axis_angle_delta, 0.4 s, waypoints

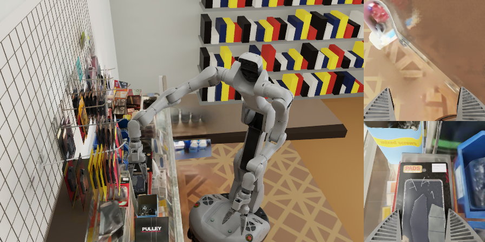R 698 -277 87, 29 30 -91, 71 -71 -1, 81. L 437 241 -181, 49 3 -87, 3 -100 -2, 119. Base. Camera 1579 793 1446, -63 -53 -56, -64 77 0

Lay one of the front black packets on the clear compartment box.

right position: 0.1 0.1 -0.1; rotation: 0.89 -0.25 0.37 0.2; gripper: 7.5
